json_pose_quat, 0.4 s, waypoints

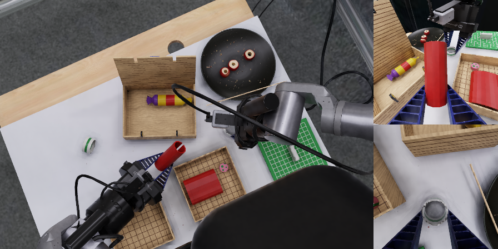R 277 -161 17, 17 30 -94, 87 -50 0, 42. L 269 41 93, 33 -87 -36, -94 -31 -10, 33. Camera 171 29 1129, 15 -7 -99, -43 -90 0
{"right": {"position": [0.277, -0.161, 0.017], "rotation": [0.088, -0.852, -0.493, -0.153], "gripper": 0.042}, "left": {"position": [0.269, 0.041, 0.093], "rotation": [0.294, 0.652, -0.506, 0.482], "gripper": 0.033}}

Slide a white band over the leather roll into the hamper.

{"right": {"position": [0.277, -0.151, 0.055], "rotation": [0.125, -0.854, -0.478, -0.165], "gripper": 0.029}, "left": {"position": [0.270, 0.042, 0.092], "rotation": [0.292, 0.653, -0.505, 0.483], "gripper": 0.021}}
